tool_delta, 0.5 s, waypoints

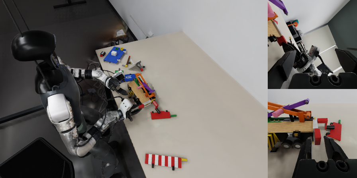R 28 743 486, 85 19 49, 50 1 -86, 22. L -59 666 553, 65 -29 -70, -45 -89 -4, 82. Camera 792, 0 77 64, 100 0 0

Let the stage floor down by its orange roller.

R599601463510489495501 L522486495553477513501
